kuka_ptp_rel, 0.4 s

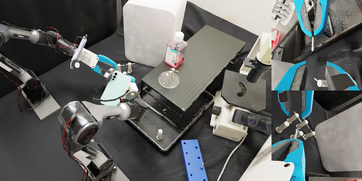R joints -4 78 -31 -92 -53 137, 327 -60 146, 51 75 -41, 67 -6 74, 2. L joints 0 75 -31 94 -47 131, 319 23 149, 46 -76 -46, -67 4 -74, 30. Camera -108 -562 904, 44 44 -79, 71 -71 0

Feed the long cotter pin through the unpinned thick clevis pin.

R: PTP_REL {A1 1.04, A2 5.01, A3 -1.76, A4 1.73, A5 -1.91, A6 -2.43}
R: GRIP(0.0)
L: GRIP(30.9)
